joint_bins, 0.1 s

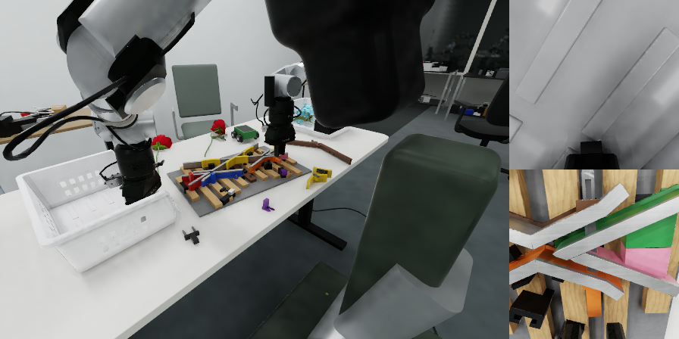R joints -54 -47 76 -104 -45 69 -2, 223 -140 70, -1 1 -100, -17 -99 0, 20. L joints -41 48 -45 -65 55 56 29, 330 338 22, 3 3 -100, 61 -79 0, 13. Camera -295 509 447, 62 -62 -48, -70 -71 0

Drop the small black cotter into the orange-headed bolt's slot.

128 128 128 128 128 128 128 54 129 131 129 122 128 131 125 6
